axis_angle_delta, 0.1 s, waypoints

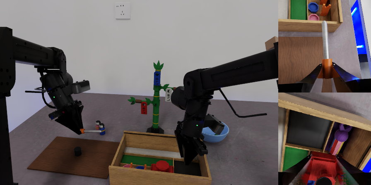R 279 -84 77, -13 11 -99, -96 -26 9, 35. L 279 245 144, -20 -50 -84, -98 1 22, 13. Camera -195 -17 478, 92 14 -38, 15 -99 0

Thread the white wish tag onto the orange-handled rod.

right position: 4.4 1.4 0.5; rotation: -0.10 -0.70 0.71 27.9; gripper: 3.6
left position: 0.0 0.0 0.0; rotation: 0.92 0.30 0.25 0.3; gripper: 0.0
